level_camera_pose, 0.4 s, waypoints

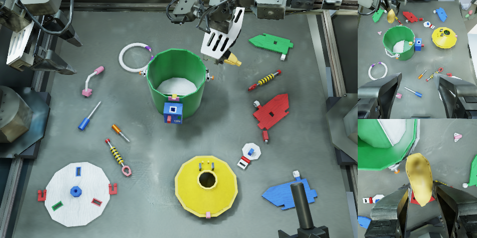R 99 661 494, 3 99 11, 44 -11 89, 28. L -205 530 394, 63 77 -2, -4 0 -100, 57. Camera 836, -1 90 44, 100 1 0
R525665373503599511544489589028 L449632348563577498496500400057

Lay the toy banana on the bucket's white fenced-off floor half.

R499661370498599512511488599000 L444632376561579502502501400058
